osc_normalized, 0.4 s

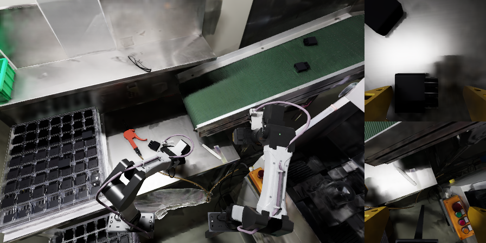R 274 -276 316, 50 -1 -87, 1 -100 2, 94. L 293 58 43, 44 9 -89, 24 -97 2, 84. Camera -117 21 983, 57 -2 -82, -1 -100 2

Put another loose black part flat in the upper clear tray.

[0.000, 0.000, 0.000, 0.000, 0.000, 0.000, -1.00, 0.000, 0.002, 0.001, -0.004, -0.011, 0.009, -0.80]
